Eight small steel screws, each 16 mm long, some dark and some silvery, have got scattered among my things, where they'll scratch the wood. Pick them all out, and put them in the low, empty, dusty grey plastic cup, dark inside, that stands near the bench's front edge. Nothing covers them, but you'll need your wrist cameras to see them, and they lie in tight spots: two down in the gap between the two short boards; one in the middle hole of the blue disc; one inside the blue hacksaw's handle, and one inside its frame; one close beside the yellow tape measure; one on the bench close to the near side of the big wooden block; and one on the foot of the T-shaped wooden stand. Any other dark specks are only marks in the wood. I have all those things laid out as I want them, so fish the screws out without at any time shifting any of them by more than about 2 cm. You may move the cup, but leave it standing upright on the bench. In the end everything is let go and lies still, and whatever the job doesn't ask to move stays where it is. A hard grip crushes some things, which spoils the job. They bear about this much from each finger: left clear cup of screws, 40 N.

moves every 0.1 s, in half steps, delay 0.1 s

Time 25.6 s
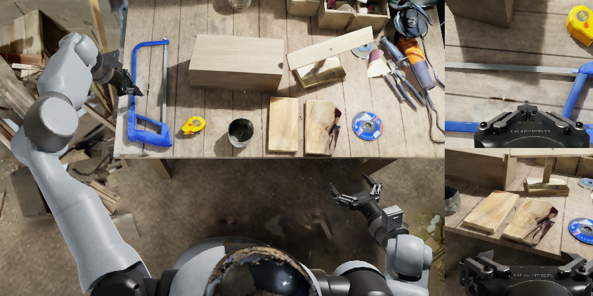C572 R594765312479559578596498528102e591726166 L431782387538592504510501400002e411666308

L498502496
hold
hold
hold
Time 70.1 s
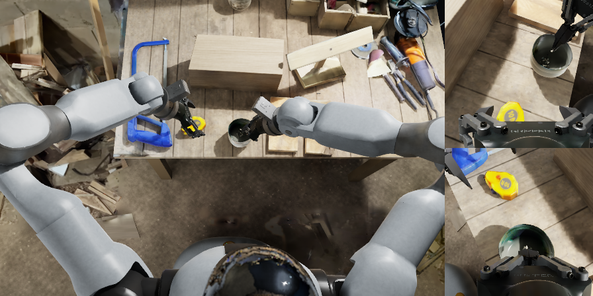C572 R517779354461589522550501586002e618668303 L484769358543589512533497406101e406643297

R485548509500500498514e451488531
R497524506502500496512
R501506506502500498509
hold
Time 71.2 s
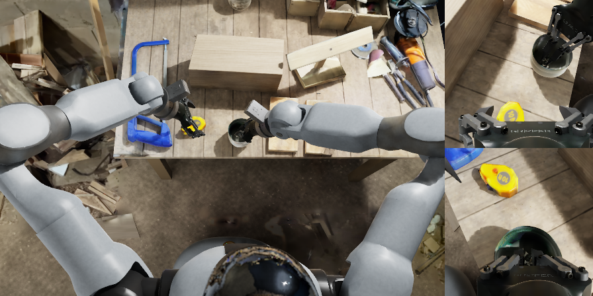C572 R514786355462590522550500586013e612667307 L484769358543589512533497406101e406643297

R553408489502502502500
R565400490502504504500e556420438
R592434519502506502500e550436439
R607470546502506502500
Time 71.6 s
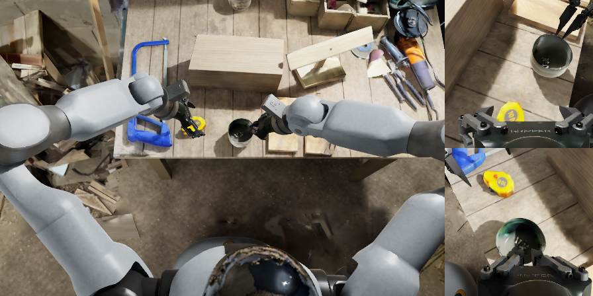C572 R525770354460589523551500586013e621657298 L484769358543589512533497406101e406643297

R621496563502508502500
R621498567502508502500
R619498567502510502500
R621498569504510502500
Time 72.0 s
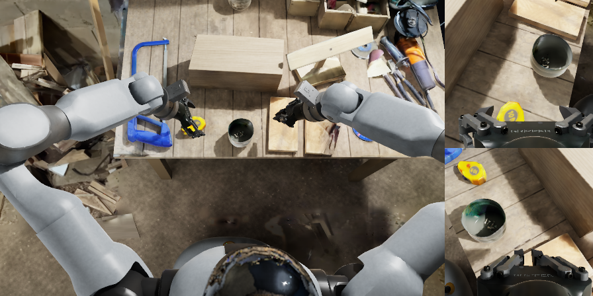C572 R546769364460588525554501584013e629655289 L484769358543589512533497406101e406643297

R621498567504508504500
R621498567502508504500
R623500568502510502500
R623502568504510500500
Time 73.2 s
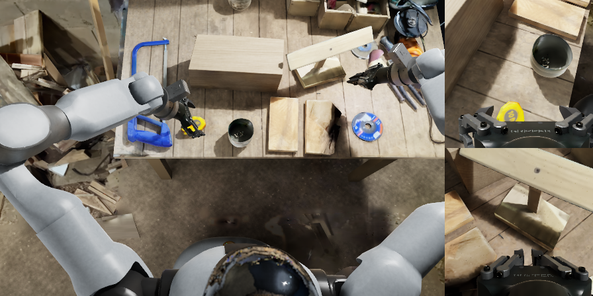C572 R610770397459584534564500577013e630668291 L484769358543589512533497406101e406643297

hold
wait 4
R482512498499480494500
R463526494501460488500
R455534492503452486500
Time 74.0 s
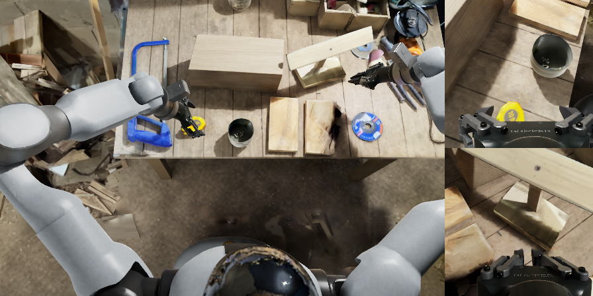C572 R608771397458585531556498583013e628669294 L484769358543589512533497406101e406643297

R459536490503454486500
R459536492502454484500
R455534492502452484500
R457534492503454486500e457528534
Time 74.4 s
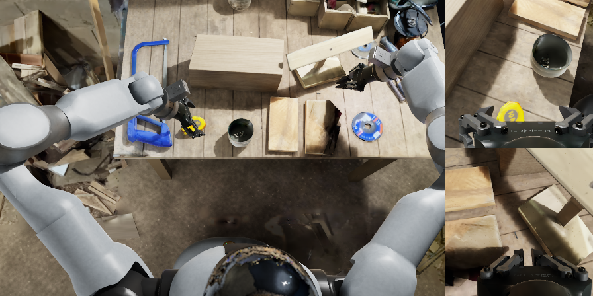C572 R599778395458589518524492597013e620672302 L484769358543589512533497406101e406643297

R461534492501456486500e459530530
R474518497501474494500
R488504503502492498500
R506500503
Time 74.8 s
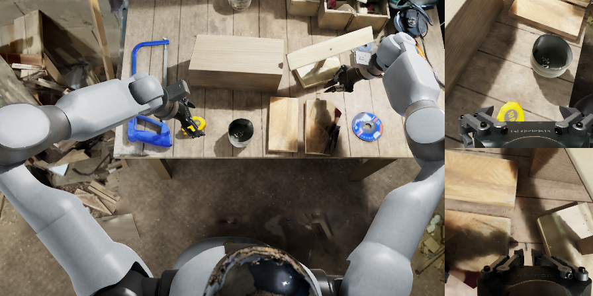C572 R592783394461592509499490599013e613676307 L484769358543589512533497406101e406643297

R504500502
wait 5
R496518502
R492538503
R486544501
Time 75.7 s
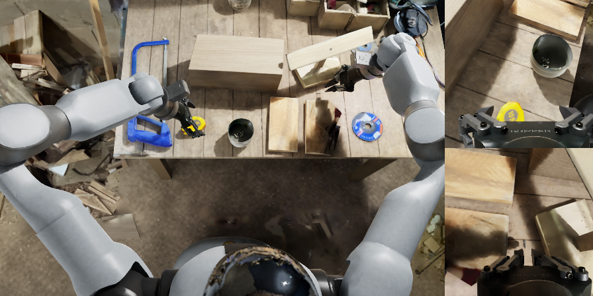C572 R593783394462592510500489599013e613677307 L484769358543589512533497406101e406643297

R484536502
R488522503
R490514503
R492510503
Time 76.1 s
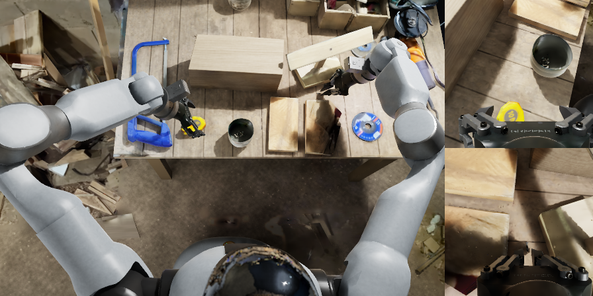C572 R591791395462592509499490599013e610682308 L484769358543589512533497406101e406643297

R492508501
R494506499500500502495
R494506499498500502495
R494508497498500500495
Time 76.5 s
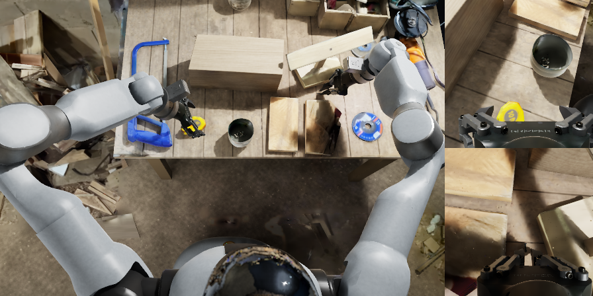C572 R590791395462592510500489599010e609683309 L484769358543589512533497406101e406643297

R496506498500500500495
R502494496500500500495
R507482493
R520456494
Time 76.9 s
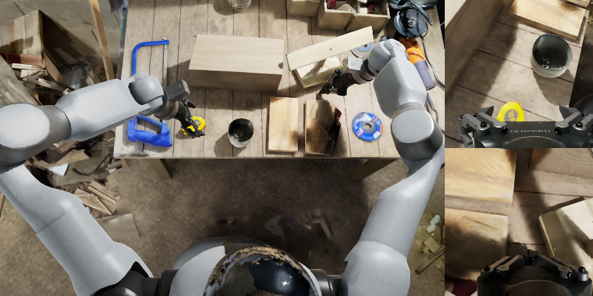C572 R590791395461592509500490599002e610682308 L484769358543589512533497406101e406643297

R526438496
R518456498
R506484499500500500508
R498502496e504508498
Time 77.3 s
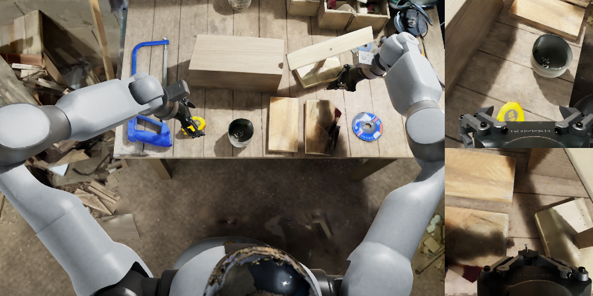C572 R594782394462592510500489599002e613676306 L484769358543589512533497406101e406643297

Re504510498
hold
hold
hold
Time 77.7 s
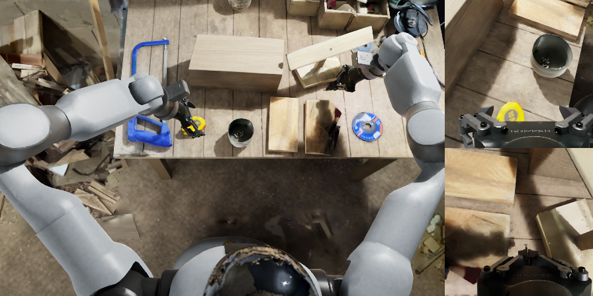C572 R593783394462592509500490599002e614677306 L484769358543589512533497406101e406643297

hold
hold
hold
hold
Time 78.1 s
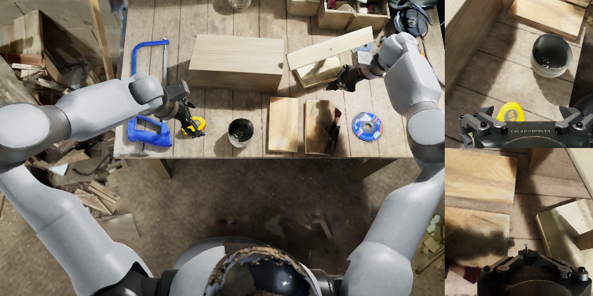C572 R593783394462592509500490599002e614677306 L484769358543589512533497406101e406643297

hold
R495474488
R490448479498502500500
R444452465498506500500
R403474449498508498500
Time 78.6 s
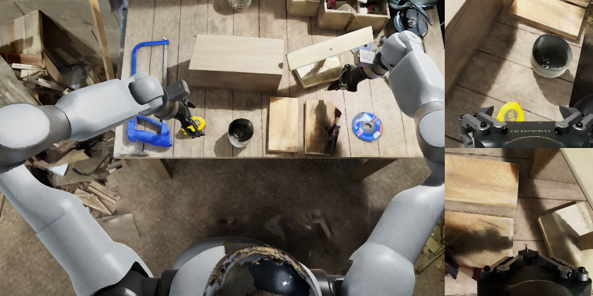C572 R593778392462592509501491600002e617673304 L484769358543589512533497406101e406643297

R375492432494506501500
R377490432494506501500e526482475
R381490435496506500500e522496480
R373488438496506502500
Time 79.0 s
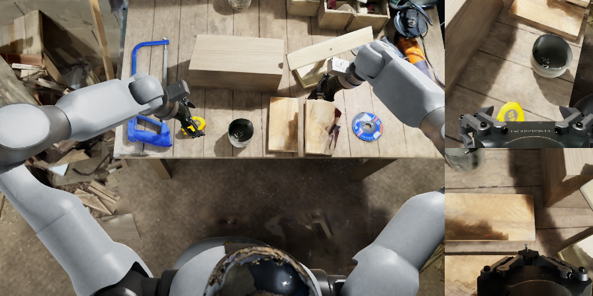C572 R572775381465593510511494599002e623664298 L484769358543589512533497406101e406643297

R375490436496506500500
R379488437496506500500
R379488435496506500500e489504511
R381490437496508498500e482508518
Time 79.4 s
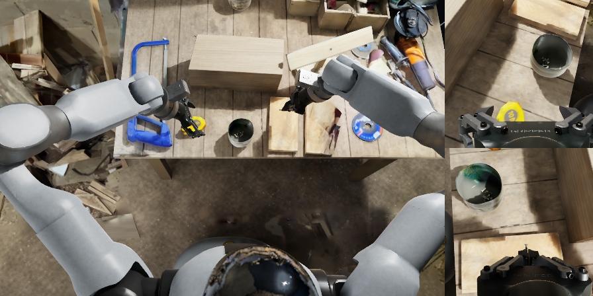C572 R549773369466594510518496598002e623663298 L484769358543589512533497406101e406643297

R377494435494508501500
R379498435496506500500
R402504445496504500500
R421508451496502500500e449468531
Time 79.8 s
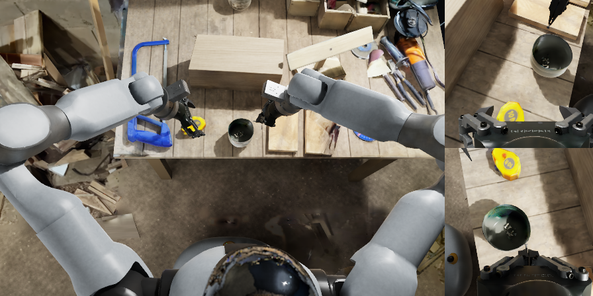C572 R526772358467594509526499597002e618665302 L484769358543589512533497406101e406643297

R464506477e464468520
R489502493
hold
hold
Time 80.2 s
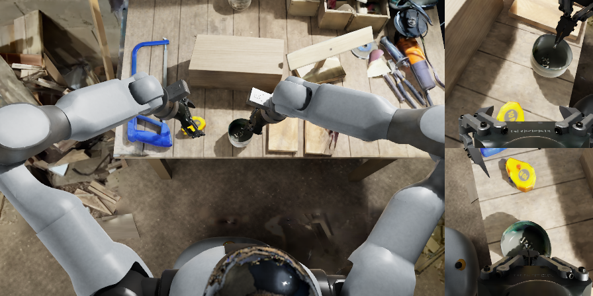C572 R519773353467594508526501596002e612662306 L484769358543589512533497406101e406643297

hold
R490522503
R482544506
R478564502
R478568502e453514529
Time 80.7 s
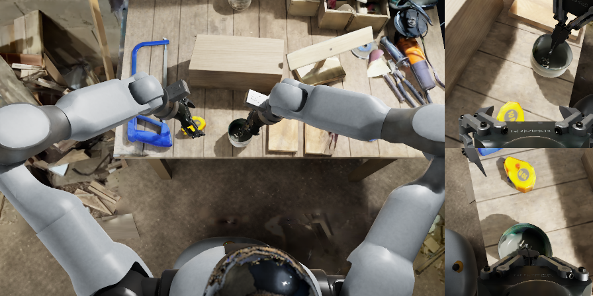C572 R517777354467594509526500596002e611664307 L484769358543589512533497406101e406643297

R486548501500500498514e456492522
R498526502500500496510
R501506506502500500507
Re492490503
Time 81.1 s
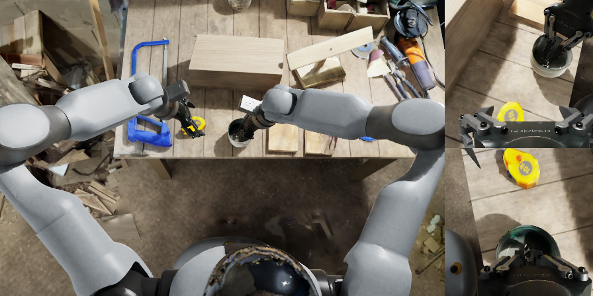C572 R514787354468594508526500596011e604665311 L484769358543589512533497406101e406643297

Re492490503
hold
hold
hold
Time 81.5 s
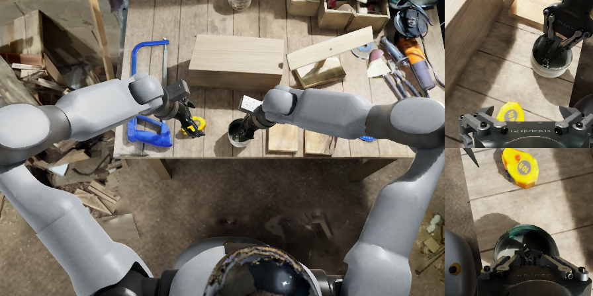C572 R515787355468594509526500596012e603663311 L484769358543589512533497406101e406643297

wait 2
R508470497
R518444496
R534414497
R544400494e530412459
R573424503500500500540e534420453
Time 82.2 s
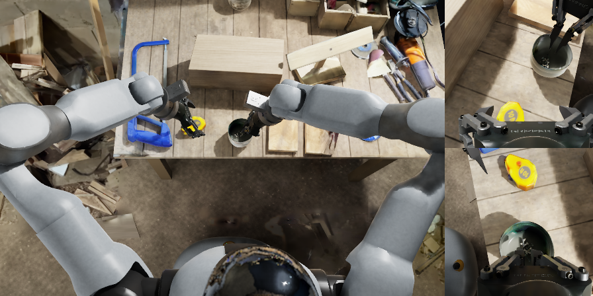C572 R518778354468594509526500597012e607658308 L484769358543589512533497406101e406643297

R600458512502500498540
R618496517500502498540
R614508519500502500540
R598512519500504500540
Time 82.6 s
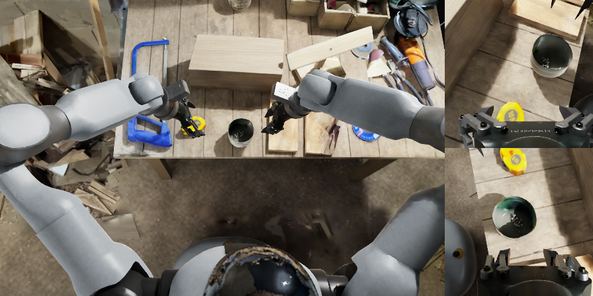C572 R537768355468594509525500597058e616646298 L484769358543589512533497406101e406643297

R580510516500504500537e520494480
R541504510498500500522e505492491
R521502506500500498510
hold
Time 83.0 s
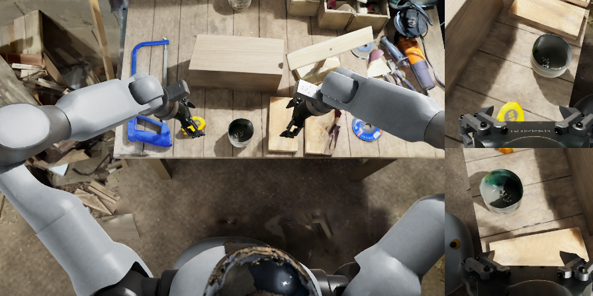C572 R550770358468594509526500597100e620646295 L484769358543589512533497406101e406643297

hold
hold
hold
hold
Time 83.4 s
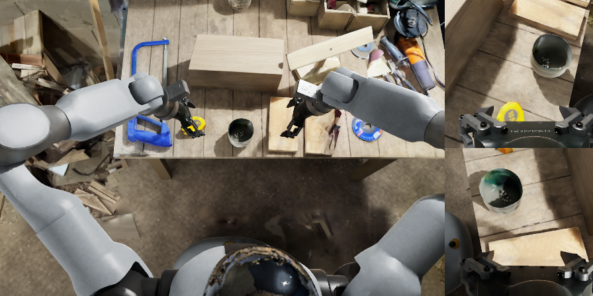C572 R550770358468594509526500597101e620646295 L484769358543589512533497406101e406643297

hold
hold
hold
hold
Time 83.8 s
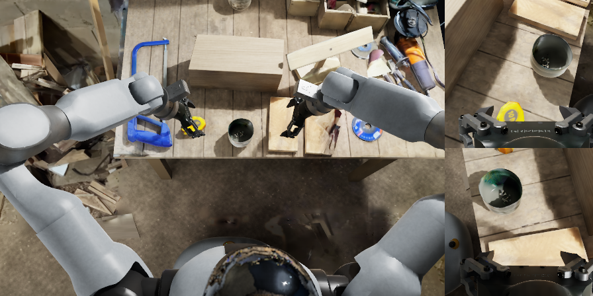C572 R550770358468594509526500597101e620646295 L484769358543589512533497406101e406643297

hold
hold
hold
hold
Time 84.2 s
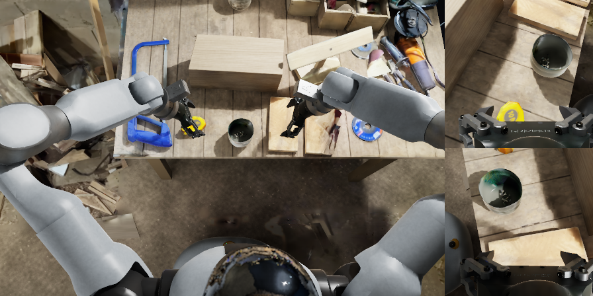C572 R550770358468594509526500597101e620646295 L484769358543589512533497406101e406643297

hold
hold
hold
hold
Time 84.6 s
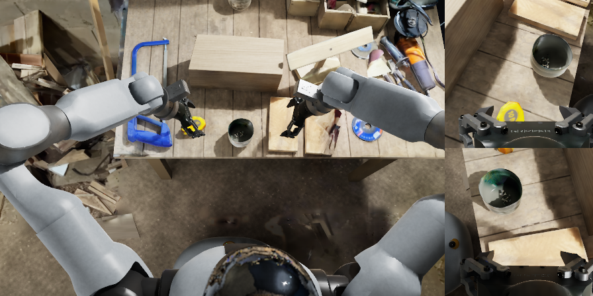C572 R550770358468594509526500597101e620646295 L484769358543589512533497406101e406643297

done
